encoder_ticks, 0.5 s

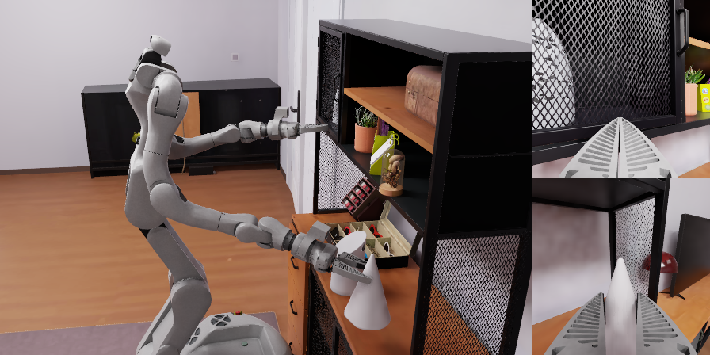R joints -87 -12 18 -90 21 2 -21, 391 -623 248, 76 -62 -19, -64 -77 -1, 53. L joints 80 11 -3 -115 -15 10 -26, 507 124 491, 88 -47 11, -47 -88 0, 0. Base. Camera -209 -1863 1039, 22 91 -34, 97 -23 0
1058,1910,2250,1022,2292,2074,1806,53,2956,2170,2011,738,1883,2160,1754,0,0,0,2048

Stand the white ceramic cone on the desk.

1105,1915,2249,1113,2278,2117,1799,13,2956,2170,2011,738,1883,2160,1754,0,0,0,2048
